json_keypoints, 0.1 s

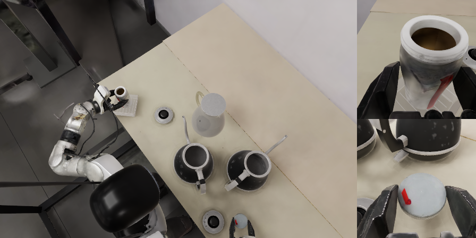R 257 -247 63, 63 69 -35, 73 -68 -3, 50. L 174 397 105, 93 3 -36, 4 -100 2, 50. Camera 102 -88 996, 21 29 -94, 81 -59 0
{"right": {"points": [181.2, -329.9, 105.7, 231.5, -223.3, 64.2, 282.5, -270.9, 62.4]}, "left": {"points": [61.6, 393.7, 148.3, 174.7, 361.7, 105.9, 172.3, 431.7, 104.4]}}

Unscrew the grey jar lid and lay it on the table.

{"right": {"points": [171.8, -338.0, 86.6, 240.7, -251.7, 37.4, 260.6, -272.6, 37.0]}, "left": {"points": [58.6, 394.5, 132.1, 170.3, 383.8, 87.4, 169.5, 411.5, 87.1]}}
